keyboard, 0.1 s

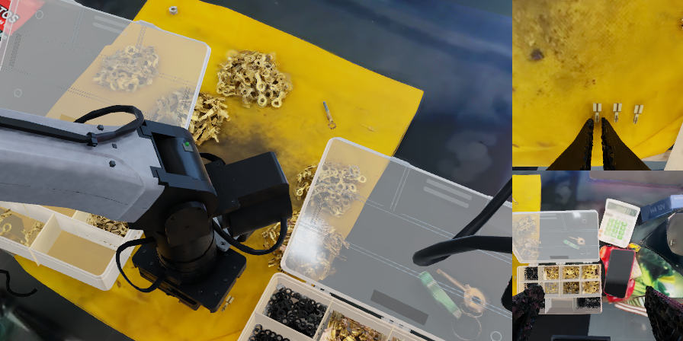R 234 433 166, 24 88 41, 86 0 -51, 94. L -72 723 291, 0 100 0, 85 0 -52, 10. Camera 739, -1 85 53, 100 1 0

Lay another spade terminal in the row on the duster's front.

L> r8 x1
